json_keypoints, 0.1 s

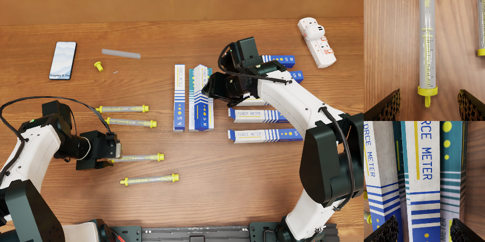R 411 -65 86, 23 48 -85, -4 -86 -50, 47. L 230 246 59, 0 -42 -91, -100 0 0, 50. Camera 68 26 801, 34 0 -94, -3 -100 -1
{"right": {"points": [383.3, -123.0, 187.8, 411.9, -36.4, 103.0, 409.2, -93.8, 69.6]}, "left": {"points": [229.9, 296.2, 167.7, 194.7, 245.7, 58.9, 264.6, 245.9, 58.6]}}

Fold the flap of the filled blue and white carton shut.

{"right": {"points": [383.8, -120.3, 182.8, 413.3, -33.3, 99.0, 411.0, -89.5, 65.4]}, "left": {"points": [229.8, 296.2, 167.9, 194.6, 245.6, 59.2, 264.6, 246.0, 58.9]}}
